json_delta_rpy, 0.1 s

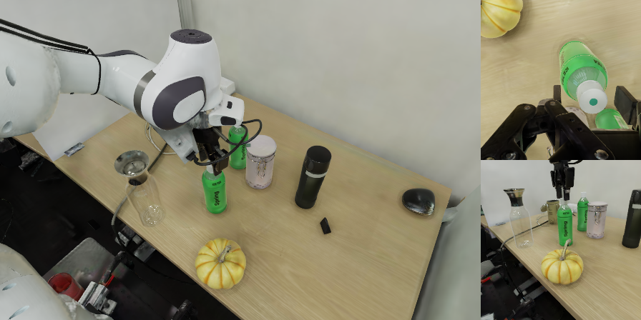R 456 -33 214, 2 0 -100, 30 95 0, 58. Camera 102 -364 779, 55 37 -75, 56 -83 0

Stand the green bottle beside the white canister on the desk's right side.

{"arm": {"position": {"x": 0.2, "y": 0.1, "z": -1.4}}}
